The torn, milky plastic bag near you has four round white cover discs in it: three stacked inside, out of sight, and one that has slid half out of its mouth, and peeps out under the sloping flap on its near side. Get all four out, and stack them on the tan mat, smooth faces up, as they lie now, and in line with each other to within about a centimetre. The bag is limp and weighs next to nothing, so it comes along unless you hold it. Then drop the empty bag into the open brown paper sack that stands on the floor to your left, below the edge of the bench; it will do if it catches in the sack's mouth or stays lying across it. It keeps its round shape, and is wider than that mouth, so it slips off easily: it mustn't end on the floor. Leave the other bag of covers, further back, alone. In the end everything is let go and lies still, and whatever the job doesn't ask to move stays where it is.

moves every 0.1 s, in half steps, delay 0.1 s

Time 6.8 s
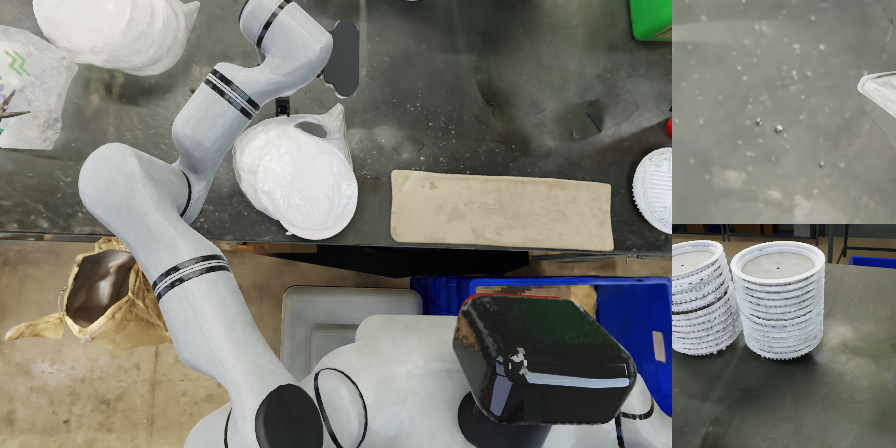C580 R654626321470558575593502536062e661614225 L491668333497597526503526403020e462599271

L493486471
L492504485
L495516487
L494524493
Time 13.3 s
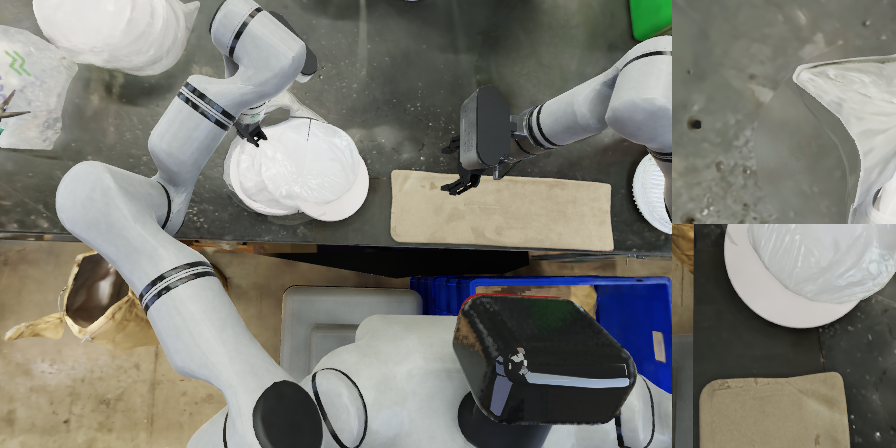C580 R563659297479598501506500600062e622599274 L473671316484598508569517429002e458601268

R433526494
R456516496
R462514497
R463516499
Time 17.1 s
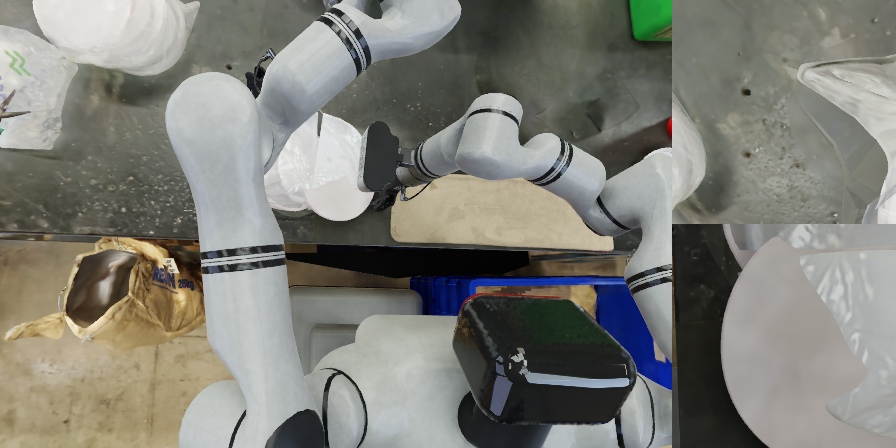C580 R537680293481598502511500599062e601607274 L481645316449586501561538431001e485580280

L497488497
L495490497499500504500
L483492498e493478498
L473492500e483474496
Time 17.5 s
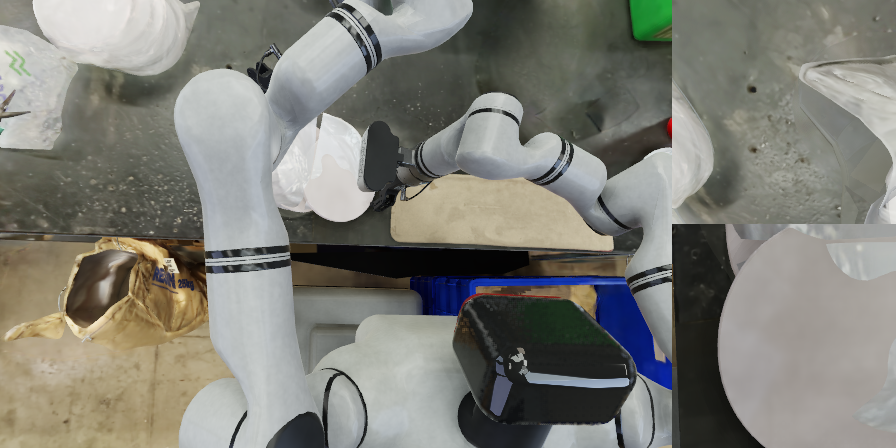C580 R537680293481598502511500599062e601606274 L480644316447585501560539430001e486578280

L462492505
L452496506
L443500504
L444498506
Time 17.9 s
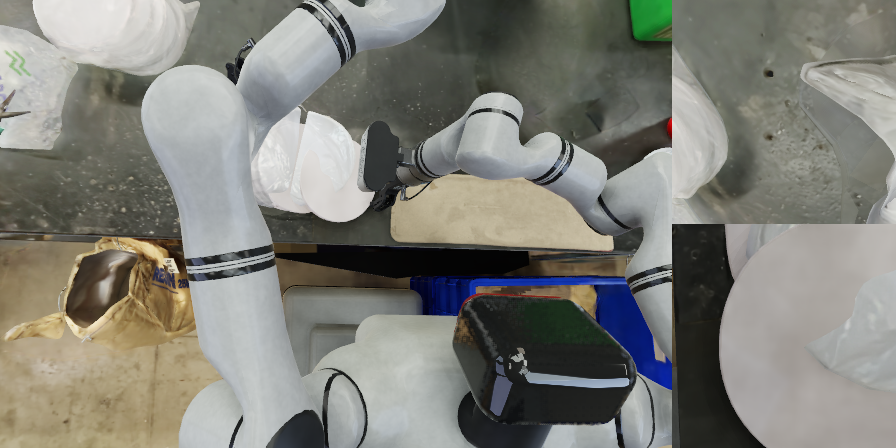C580 R537680293480598502511500599062e601606274 L472642317447585501560539430001e481575279

L442498506
L442498506
Re501490504 L440498507499498504500e477486491
Re501490504 L438496507498496509500e484486494
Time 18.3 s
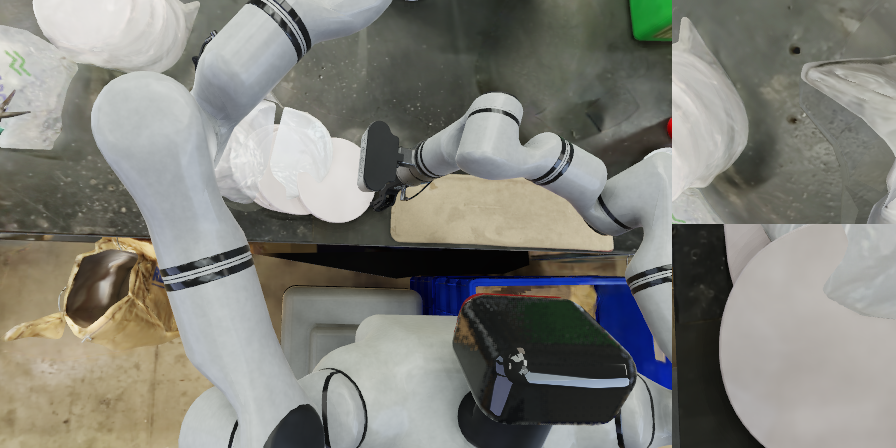C580 R537680293481598502511500599062e601606274 L460642318446584500560539430001e474574277

L442494508499496506500
L442494508499498506500
L441494504499502504500
L449494502500508500500
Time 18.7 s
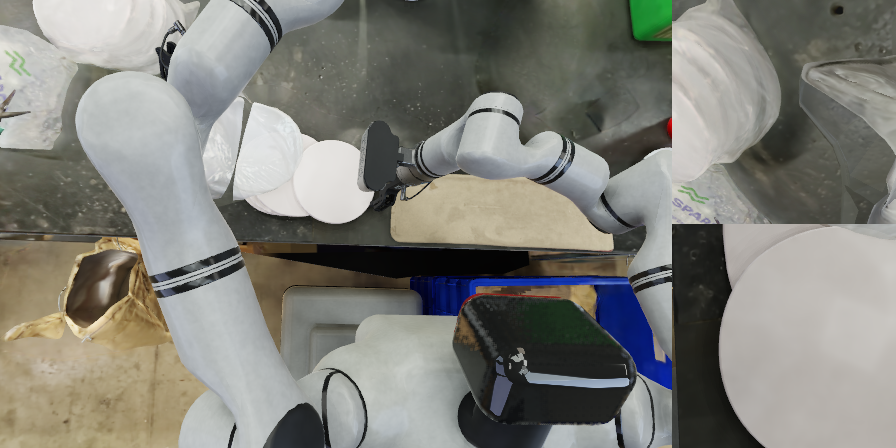C580 R537680293480598502511500599062e602605274 L448641320442581499559541430001e470572275

L456490498504518493500
L464486495507524486500
L463482491508526484500
L465482490508528484500
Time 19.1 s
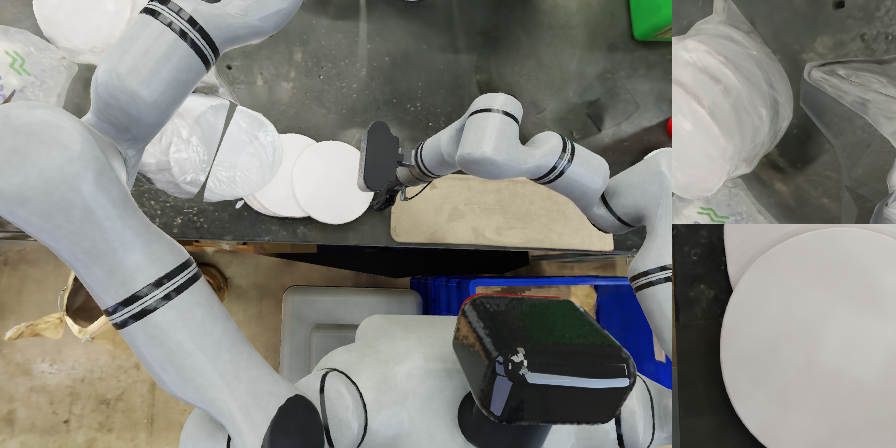C580 R537680293481598502511500599062e602605274 L441639320450586513548539422001e455568265

L467482490508530484500
L465482490508528484500
L464484488508526484500
L468486487507522486500
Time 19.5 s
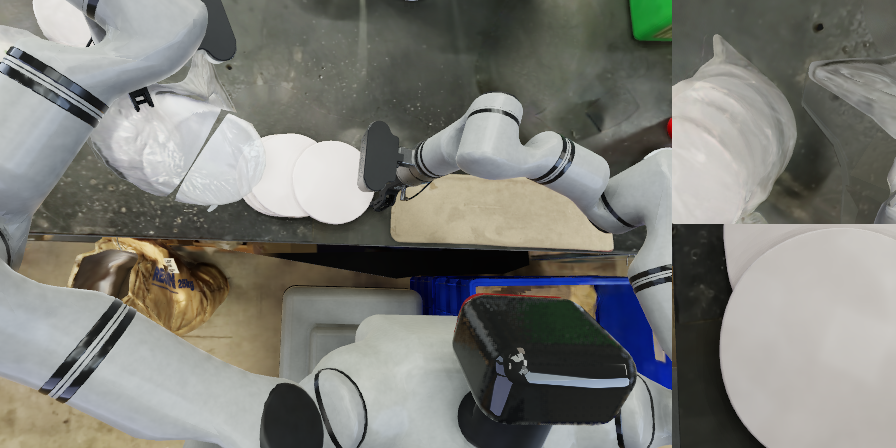C580 R537680293481598502511500599062e602605274 L436635319467590528533539414001e442563250

L475490490503516489500
L482492492504514491500
L486494493504512491500
L484494492502512491500
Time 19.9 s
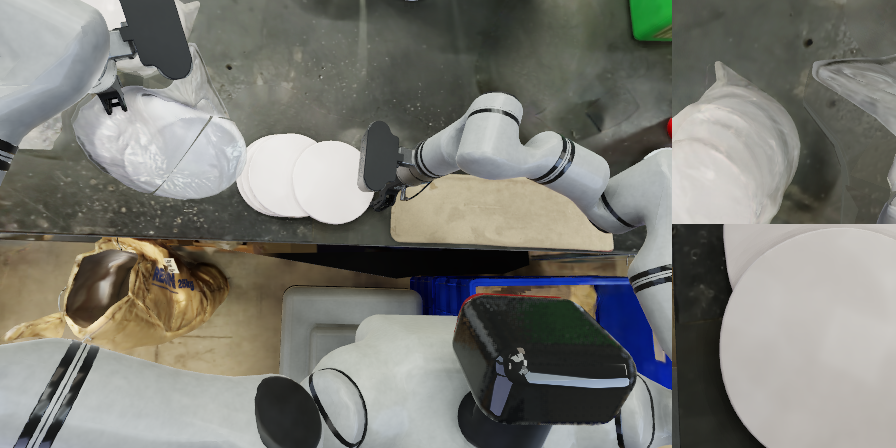C580 R537680293481598502511500599062e602605274 L433634318476591534525540412001e438560240

L486494495502512491500
L488496495502510493500
L490498494502508493500
L493498496501504496500
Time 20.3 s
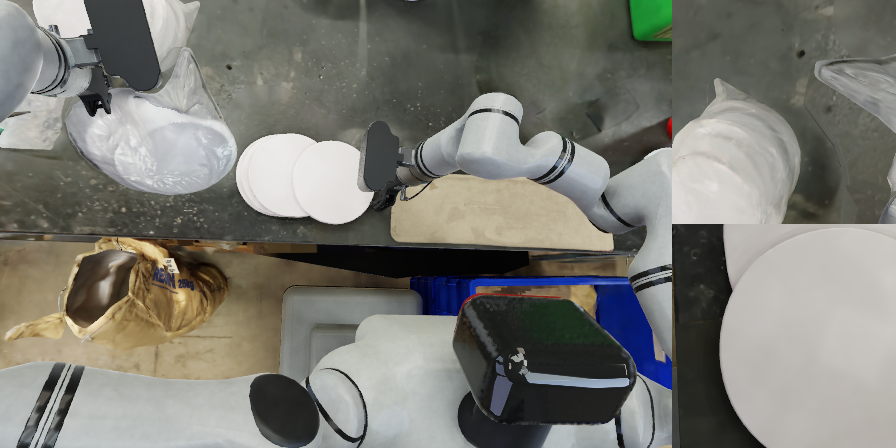C580 R537680293481598502511500599062e602605274 L431632318486591538518540410001e436559234

L495500497
hold
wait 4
L501508496498516500500
L504514491494530501500
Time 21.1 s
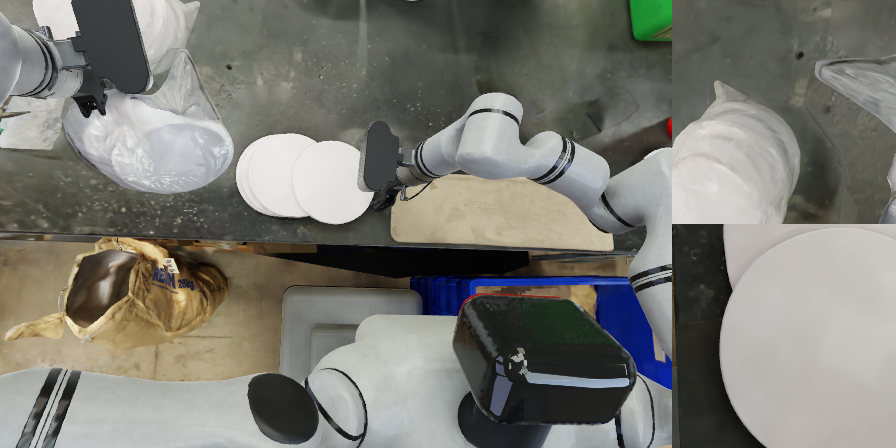C580 R537680293481598502511500599062e602605274 L430632317487592538516540410001e436559233

L501518487494532499500
L506518490493534498500
L505522488491534498500
L508520490491534498500
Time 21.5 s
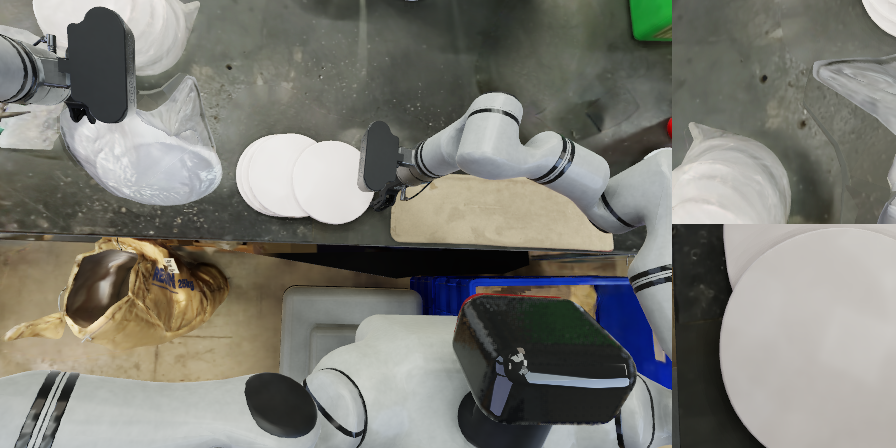C580 R537680293481598502511500599062e602605274 L430635316496593537491536407001e435561232

L508520490491534498500
L510520491494534499500
L513518493493534498500
L510518489491534498500
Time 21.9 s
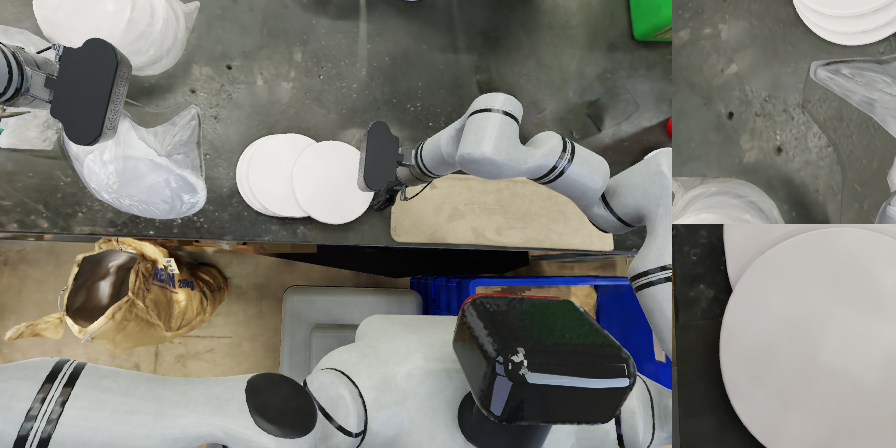C580 R537680293481598502511500599062e602605274 L431638314504595532467531411001e434565235

L510520491492536500500
L510520491494536499500
L510524491494534499500
L512528489494534499500
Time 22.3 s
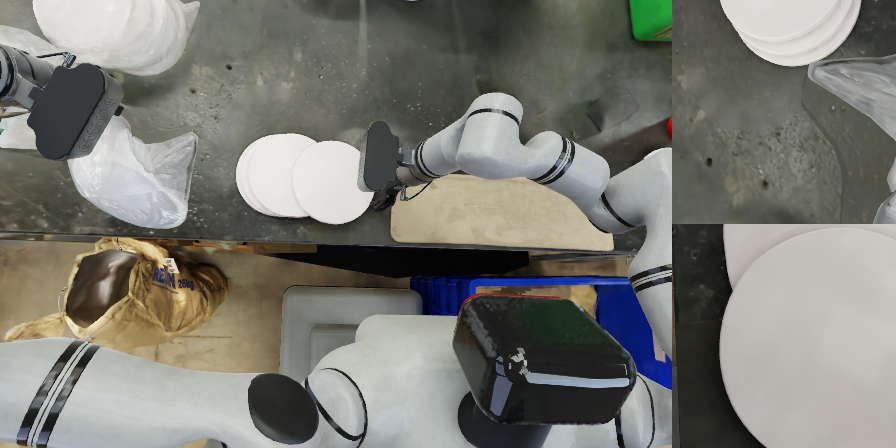C580 R537680293481598502511500599062e602605274 L432641312511596525444527422001e434570240

L516534488496536499500
L516540488498536499500
L518544487500536498500
L515546486500534498500
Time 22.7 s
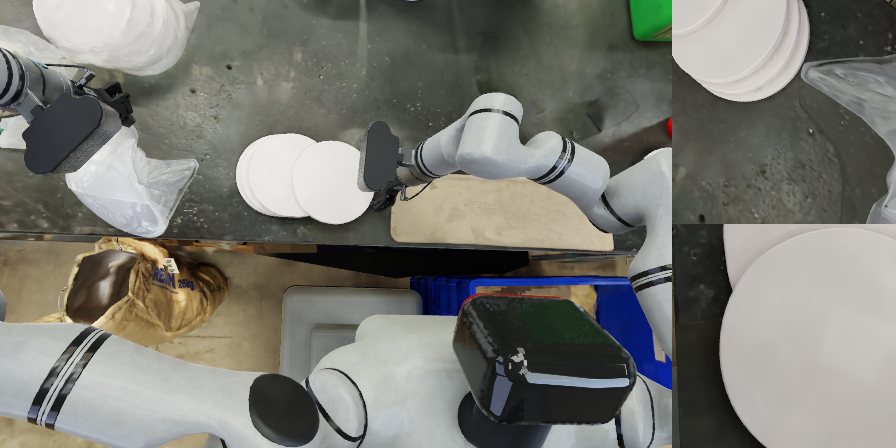C580 R537680293481598502511500599062e602605274 L435649310518596519423526442001e435575243

L515544486498534499500
L516544488498536499500
L519544487500536498500
L519546487500536500500e505536513
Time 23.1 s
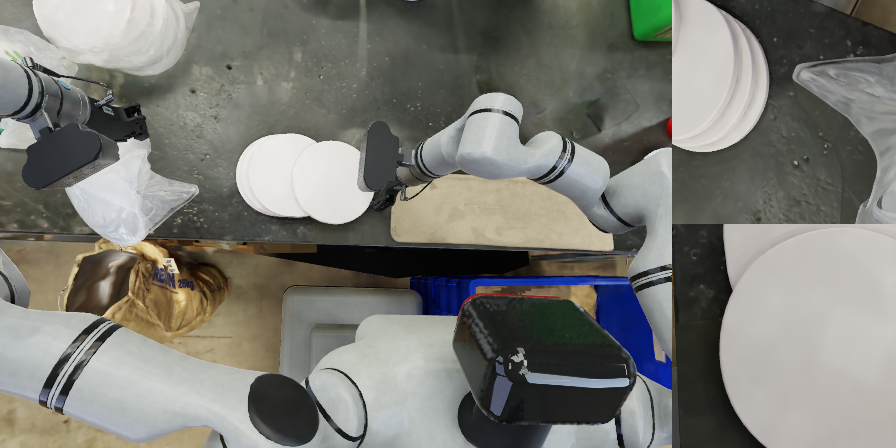C580 R537680293481598502511500599062e602605274 L437656307523596515411527462001e435579245

L515546486500534500500
L517548484498530499500
L518544487498520499500
L518544491498514499500
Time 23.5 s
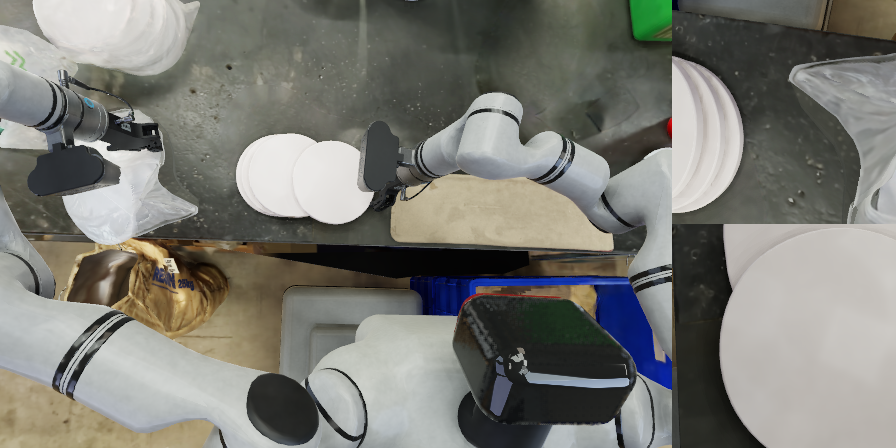C580 R537680293481598502511500599062e602605274 L440665305526596509405527485001e436586247

L517542496498508500500
L517538496
L513528495500500498514
L509520494500500498508
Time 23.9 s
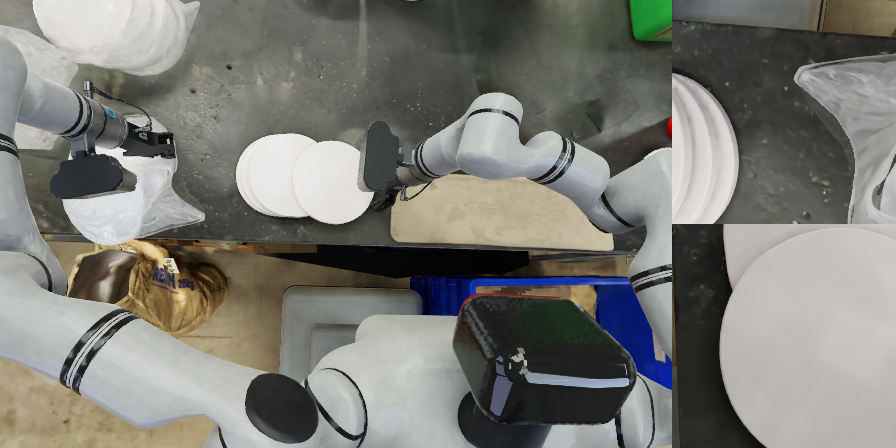C580 R537680293481598502511500599062e602605274 L442672305526596508404526488003e436589247

L503508497500500500514
L502502500500500500510
L496484499500500500514
L491468498500500500509
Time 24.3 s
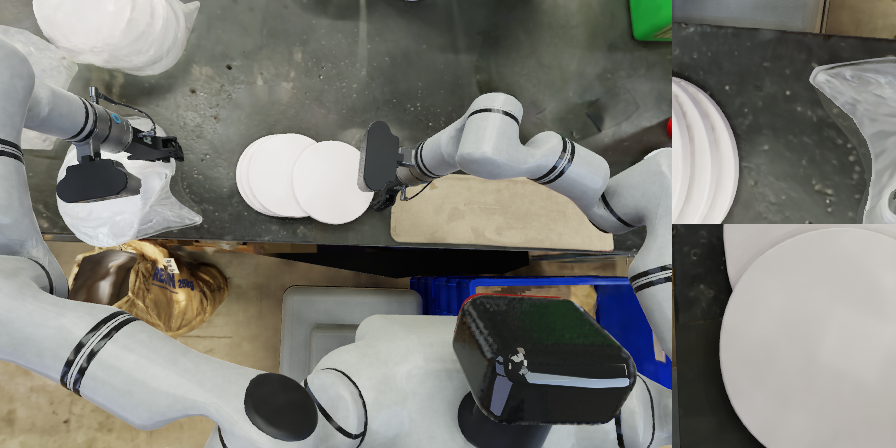C580 R537680293481598502511500599062e602605274 L443673304526596508405527488018e436589247

L500456498499504502505
L510456498499510504500
L539478499498520509494
L555498497497522511494
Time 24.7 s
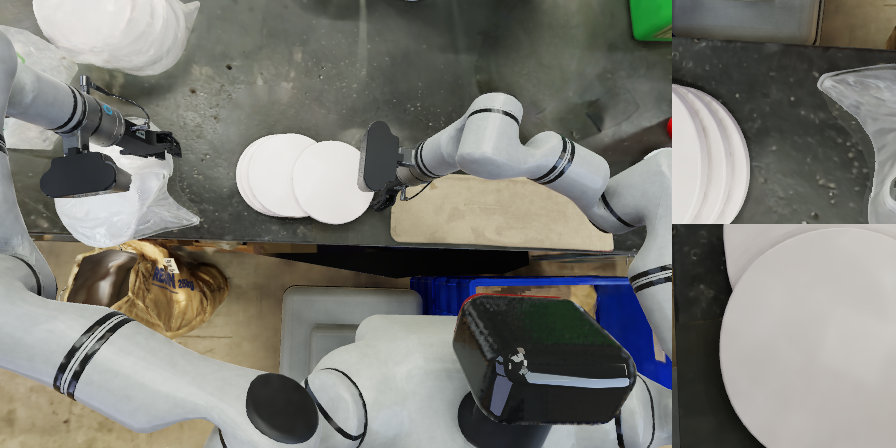C580 R537680293481598502511500599062e602605274 L444666303524597506403525492024e436586247

L543504500498518507495
L531510501498514507490
L535512500498514507491
L537510501499514504494
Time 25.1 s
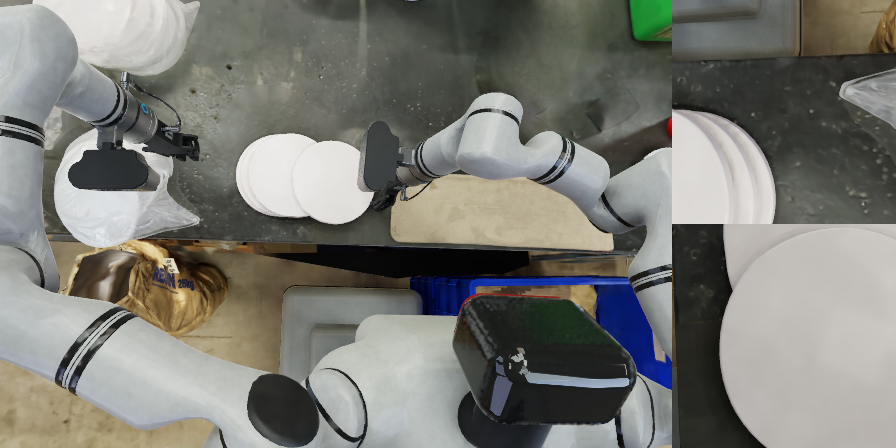C580 R537680293481598502511500599062e602605274 L453666303519598501402519503014e437585249

L527510502499510504500
L523508501499508504500e507516511
L519506502499508504500e506514509
L516508496499508502500
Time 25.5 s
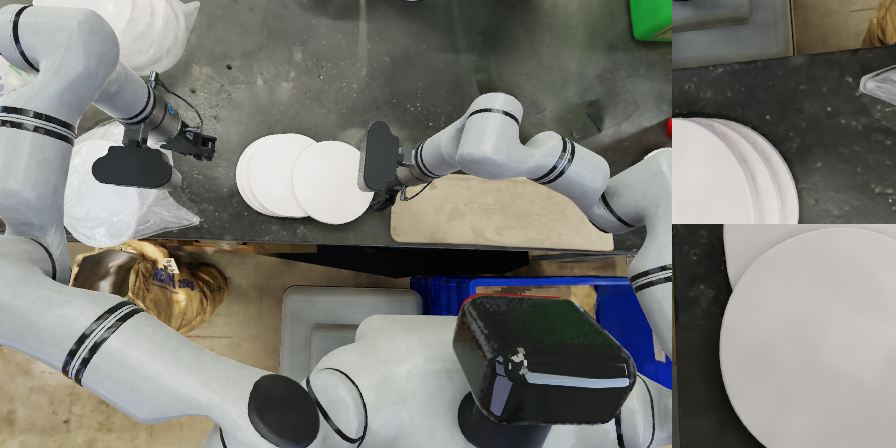C580 R537680293481598502511500599062e602605274 L459668303516599499402516510011e438587251

L516506498499506502500
L516506500499506502500
L516506500499506502500
L512504499
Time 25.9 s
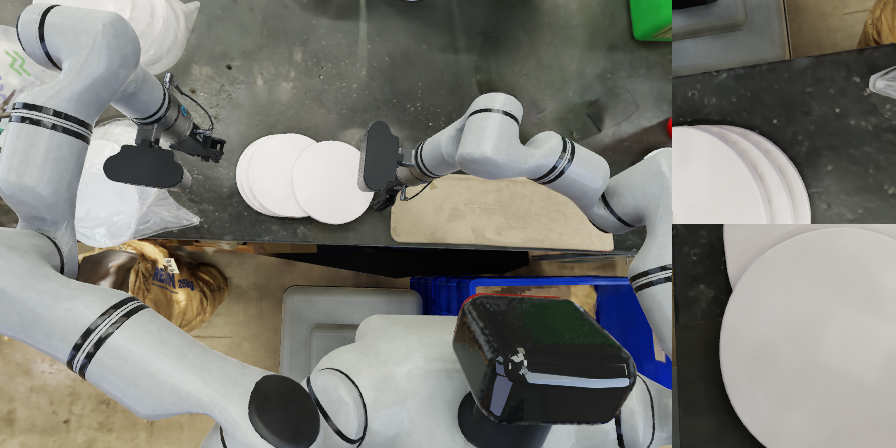C580 R537680293481598502511500599062e602605274 L461668303515599498402515514011e439587252

L506502499
hold
hold
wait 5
R499500496500502498500 L511530501500502500490
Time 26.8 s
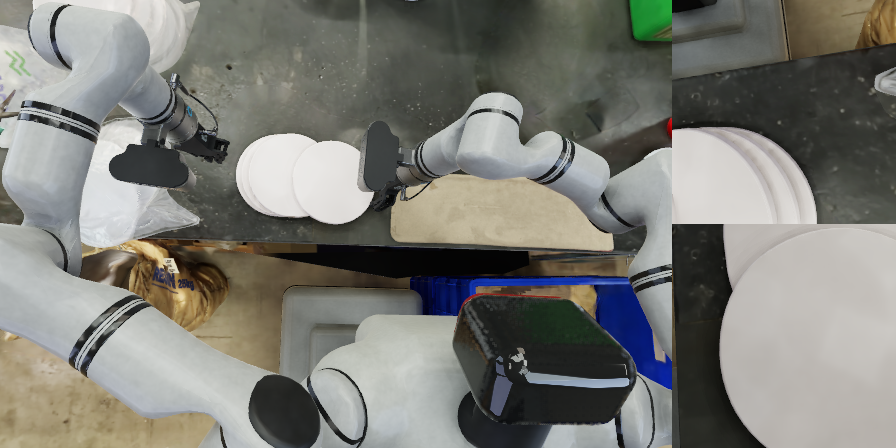C580 R537680293481598502511500599062e602605274 L462669303514599498402514515011e440588253

R497500495501504496500 L517558502500502500490
R497500495499504496500 L519554502
R496502493499504496500 L518534500
R498502490499504496500 L520526499
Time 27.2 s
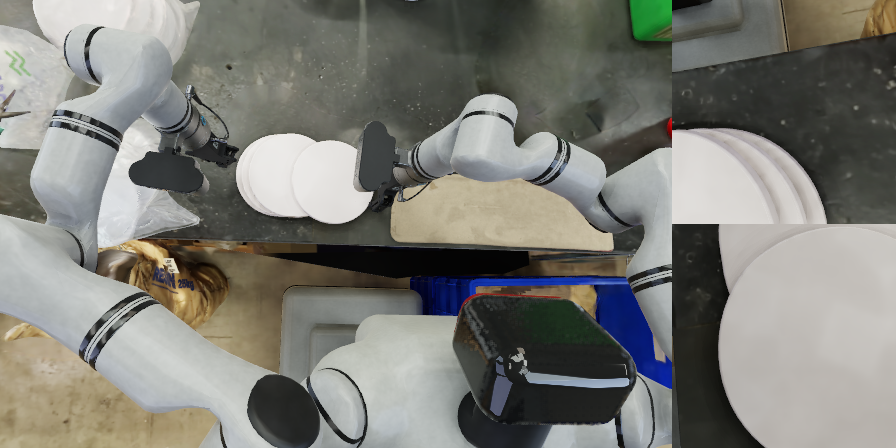C580 R536680293483598503515500599062e600604274 L465677303514599497402514516000e441592254

R496500491 L530516495
R499500496 L538508495
L542502496
L544500495
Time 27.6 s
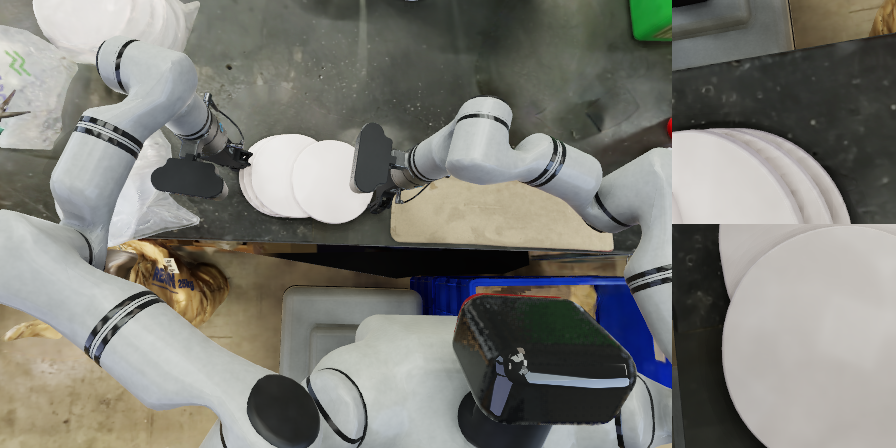C580 R536679292484599503516500599062e599604274 L471680302513599497402514515000e442594254

L544500495
L544500495
L546500495
L547500497
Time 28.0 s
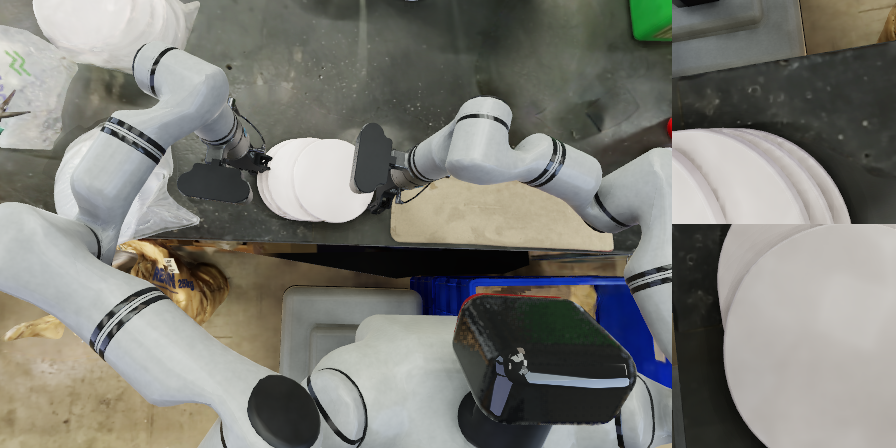C580 R536680292484599502516500599062e599604274 L480680300513599497402514515000e443595256

Re499488502 L538500497
Re499488504 L533500498
L520498499
L512496499
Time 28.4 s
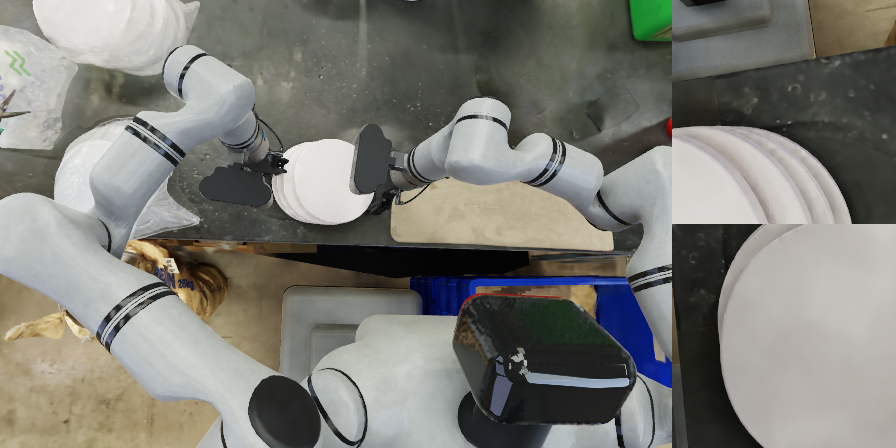C580 R536680291484599502515500599062e599603275 L486680300513599497402514515000e445596258

R504498499499502496500 L496480501500502490514e491504490
R508498498498502492500 L486462503498502482510e483498482
R510498498500500492500 L473458500495496479518
R507498494499498494500 L476456502494496477511
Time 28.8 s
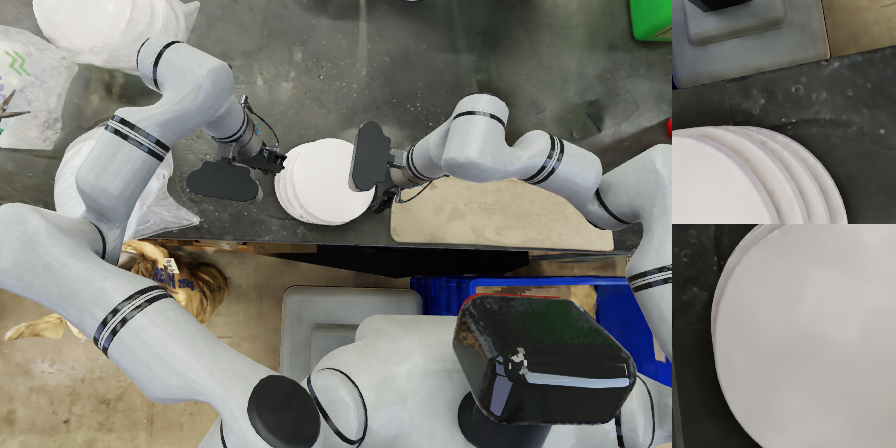C580 R537679292488599502517500599062e597602275 L485674300525597496405525517013e443596256

R505498495 L484474500497496486507
R503500497 L502484500499498486514
L516486496497500480514
L519488495495498479521
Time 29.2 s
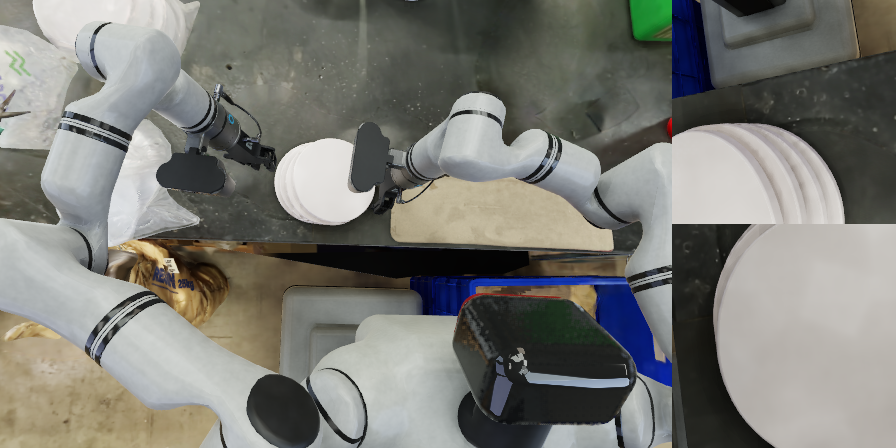C580 R538679292489599502516500599062e597601275 L484670300535594495408535516027e442595254

L525492494495500479515
L519496495497500486509
L516498496497498488515
L516496498499498486513
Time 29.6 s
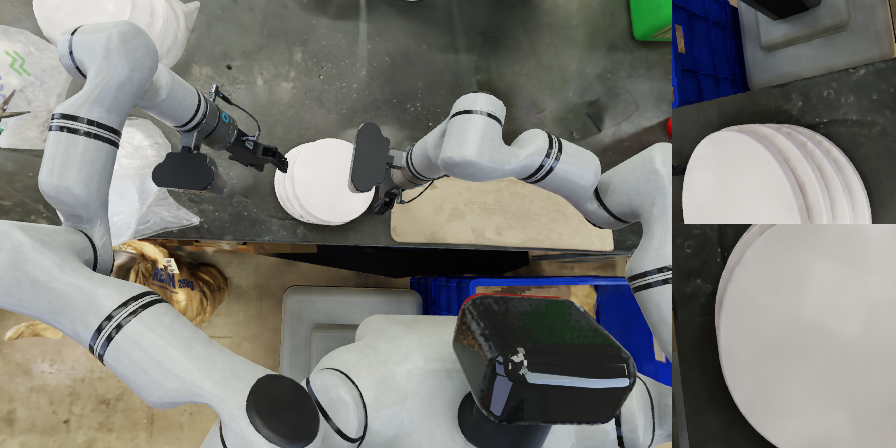C580 R538679291489599501516500599062e597601275 L488668299545589492412546515046e442597254

L516496496499498488509
L514496497498500490500
L512496499497500488507
L514494499499500488507
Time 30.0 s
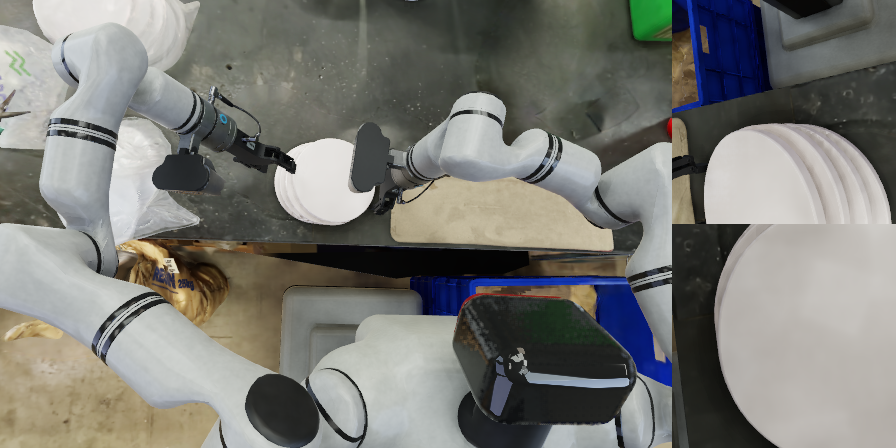C580 R538679291489599501516500599062e597601275 L491668299552585491416553513057e442599254

L512496499501500494505
Re497490503 L504500499
Re497490503
hold
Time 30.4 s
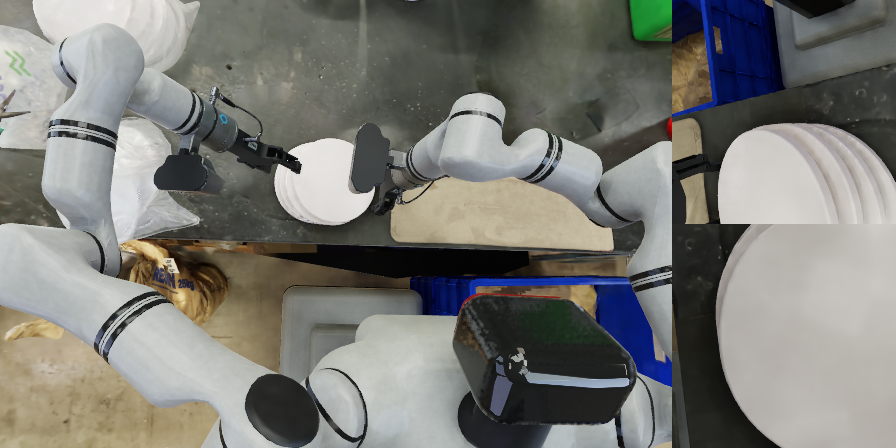C580 R538679291489599501516500599062e597600275 L492667299555583491418556514061e442600254

hold
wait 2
L504508501
L508518500
L506520499
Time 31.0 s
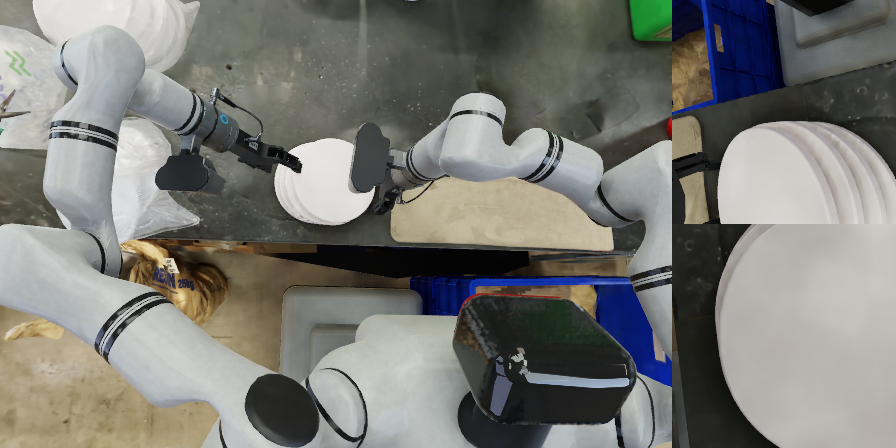C580 R538679291489599501516500599062e597600275 L493668299556583491419556513061e443600254

L504522499
L504522499
L504520499
L502520500
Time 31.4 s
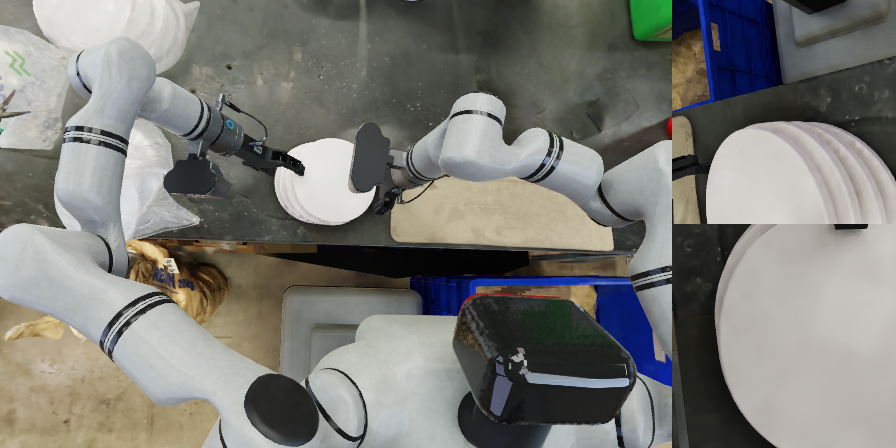C580 R538679291489599501516500599062e597600275 L494672299556583491419556514061e443603253

L502522500
L500518498
L499510496
L497510497
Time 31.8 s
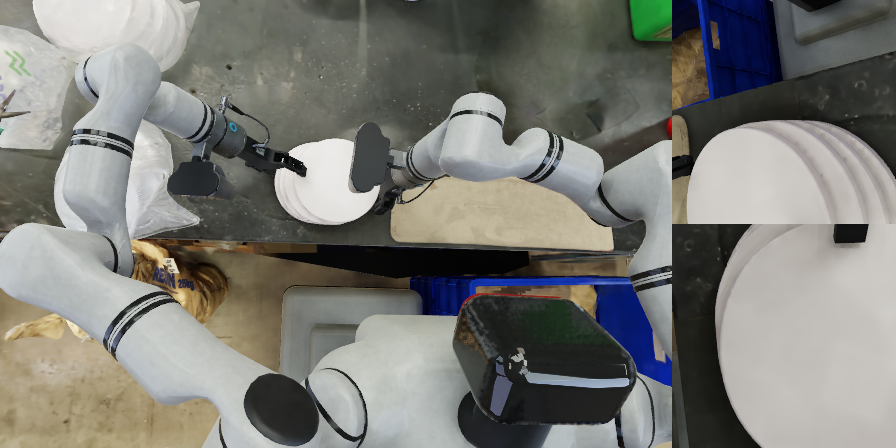C580 R538679291489599501516500599062e597600275 L495674299556582492419557514062e444604253

L495506497
L495502497
L495500497
L495500497
L495500497
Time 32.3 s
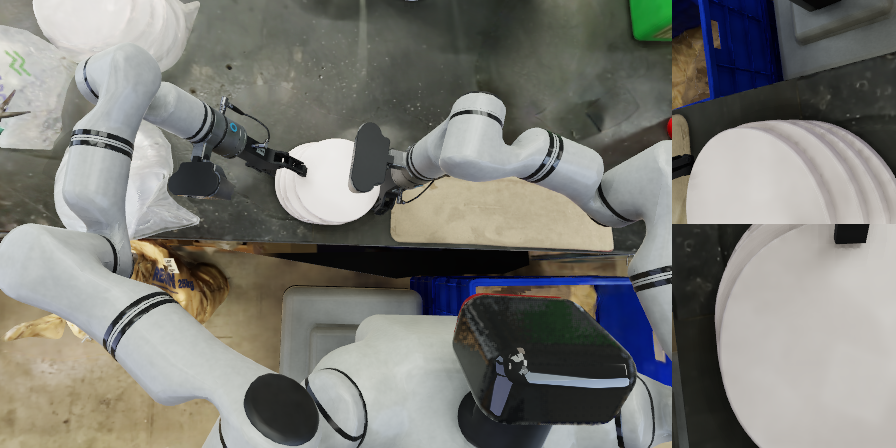C580 R538679291489599501516500599062e597600275 L495674299556582492419557514062e444604253

L495500497
L495500497
L495500497
L495500497e505506503
L495502497e505508503
L501506498
